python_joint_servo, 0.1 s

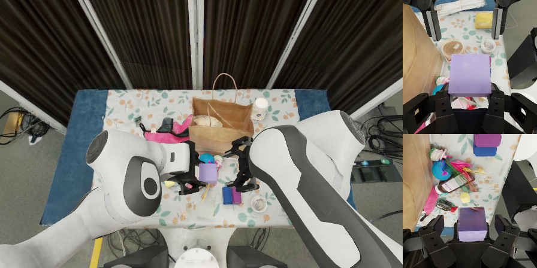R joints 5 -29 0 -158 43 123 23, 344 -104 260, -3 57 -82, -100 -3 2, 75. L joints -36 -19 5 -158 -56 145 59, 338 -28 228, 1 -59 -81, -100 -1 -1, 46. Camera 200 -37 872, 38 1 -92, 0 -100 -2
right.servo_j([0.084, -0.500, 0.008, -2.759, 0.749, 2.140, 0.401])
right.gripper.move(0.075)
left.servo_j([-0.621, -0.339, 0.088, -2.753, -0.979, 2.537, 1.034])
left.gripper.move(0.046)

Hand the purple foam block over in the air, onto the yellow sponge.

right.servo_j([0.085, -0.534, 0.016, -2.779, 0.760, 2.154, 0.412])
left.servo_j([-0.636, -0.298, 0.083, -2.735, -0.988, 2.558, 1.035])
left.gripper.move(0.036)
